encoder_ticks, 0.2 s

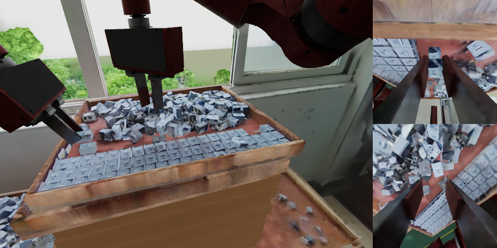R joints 45 123 -13 -11 -46 -119 -81, 462 -13 73, 2 -2 -100, -75 -67 0, 34. L joints -45 66 15 -80 37 -82 33, 442 153 30, 1 -41 -91, 100 4 -1, 19. Torso joints 338. Base. Head -14 30. Camera 85 -11 223, 85 -18 -49, -22 -97 -2
2557,3446,1902,1925,1529,691,1126,34,1534,2798,2222,1141,2470,1118,2421,19,338,0,0,2048,1889,2388

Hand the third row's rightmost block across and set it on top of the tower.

2567,3382,1898,1832,1540,716,1082,34,1534,2797,2222,1141,2470,1118,2421,0,338,0,0,2048,1889,2387
